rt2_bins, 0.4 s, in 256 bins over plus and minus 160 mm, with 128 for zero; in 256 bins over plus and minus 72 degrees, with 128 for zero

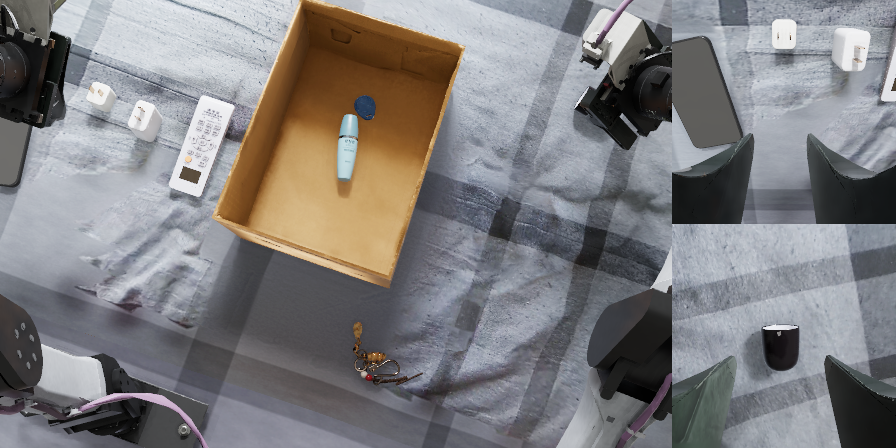R 563 -198 87, 29 58 -76, 95 -25 17, 66. L 305 431 155, 37 -1 -93, 0 -100 1, 40. Camera 140 13 965, 17 6 -98, 33 -94 0

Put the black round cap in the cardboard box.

0 132 131 108 127 128 128 60 128 128 128 128 128 128 137
